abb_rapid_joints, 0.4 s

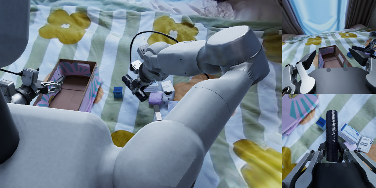R joints 27 62 -98 71 101 -30 -3, 616 -102 92, 27 25 -93, 66 -75 -1, 37. L joints 78 -76 -29 -115 -12 21 6, 535 196 235, 94 -19 -28, -19 -98 1, 100. Camera -184 -224 1006, 65 9 -75, 14 -99 1
T_ROB_R: MoveAbsJ [26.9,62.0,-97.6,70.5,101.0,-29.9,-3.0], vmax, fine, tool0;
T_ROB_R: g_MoveTo 37.4;
T_ROB_L: MoveAbsJ [77.9,-76.0,-28.6,-114.8,-12.2,20.8,5.6], vmax, fine, tool0;
T_ROB_L: g_MoveTo 100.4;

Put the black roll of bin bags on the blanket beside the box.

T_ROB_R: MoveAbsJ [30.9,65.1,-104.5,67.7,90.7,-25.1,-18.7], vmax, fine, tool0;
T_ROB_R: g_MoveTo 24.7;
T_ROB_L: MoveAbsJ [73.3,-65.0,-27.5,-111.5,-17.5,22.4,16.8], vmax, fine, tool0;
T_ROB_L: g_MoveTo 92.2;
